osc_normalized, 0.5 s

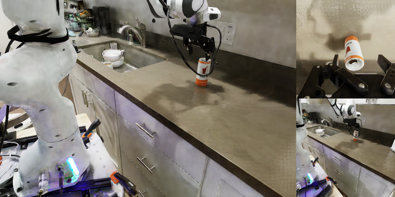R 632 104 156, 28 5 -96, -17 98 0, 88. Camera 7 -505 438, 43 74 -51, 86 -51 0

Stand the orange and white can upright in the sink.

[0.074, 0.044, -0.011, -0.006, -0.014, 0.017, -0.99]
